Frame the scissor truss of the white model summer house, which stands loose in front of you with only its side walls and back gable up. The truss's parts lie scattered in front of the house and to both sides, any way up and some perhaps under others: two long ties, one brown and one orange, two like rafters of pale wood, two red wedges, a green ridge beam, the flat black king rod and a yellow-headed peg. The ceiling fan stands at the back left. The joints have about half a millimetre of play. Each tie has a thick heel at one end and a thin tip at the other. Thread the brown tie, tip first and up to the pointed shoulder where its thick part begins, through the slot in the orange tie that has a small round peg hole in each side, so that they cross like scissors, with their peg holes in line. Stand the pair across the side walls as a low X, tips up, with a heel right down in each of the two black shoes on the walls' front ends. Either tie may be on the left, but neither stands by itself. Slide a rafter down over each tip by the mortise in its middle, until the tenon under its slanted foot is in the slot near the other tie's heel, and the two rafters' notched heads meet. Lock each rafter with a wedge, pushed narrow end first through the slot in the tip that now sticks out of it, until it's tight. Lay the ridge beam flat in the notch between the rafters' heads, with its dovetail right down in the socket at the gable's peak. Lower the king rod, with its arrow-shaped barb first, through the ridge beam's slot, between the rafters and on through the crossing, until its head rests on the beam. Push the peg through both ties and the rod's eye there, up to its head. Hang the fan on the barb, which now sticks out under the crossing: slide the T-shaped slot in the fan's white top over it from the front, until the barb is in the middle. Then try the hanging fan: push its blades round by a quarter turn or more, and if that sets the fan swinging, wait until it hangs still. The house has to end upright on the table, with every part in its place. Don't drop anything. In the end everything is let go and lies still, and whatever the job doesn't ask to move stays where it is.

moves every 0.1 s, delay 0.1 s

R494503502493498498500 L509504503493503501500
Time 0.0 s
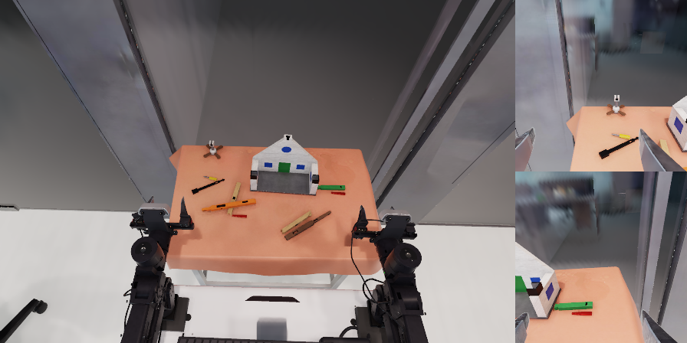C556 R586700348500516599600505499082 L438694359499496600600499501082

R488505505485495497500 L519508505485506503500
R486504506482494496500 L522507506483506504500
R486505505482495495500 L521508506482506504500
R486507504481495495500 L520509506482506504500
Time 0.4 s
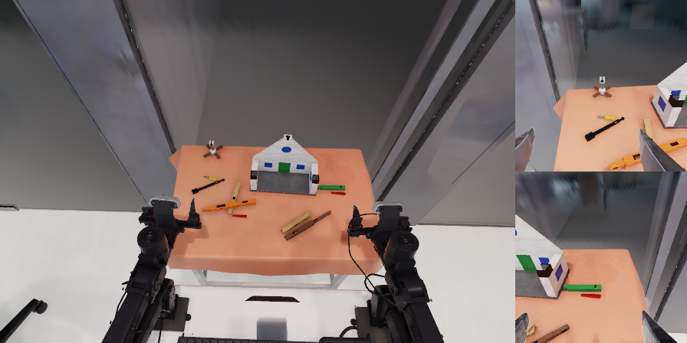C556 R581701350493535593600503506082 L446697360509515598600502491082

R487507504481495495500 L521509506482506504500
R487506505481495495500 L522509505482506504500
R487507504481494495500 L521509505482506504500
R487507504481494495500 L521509505482506504500
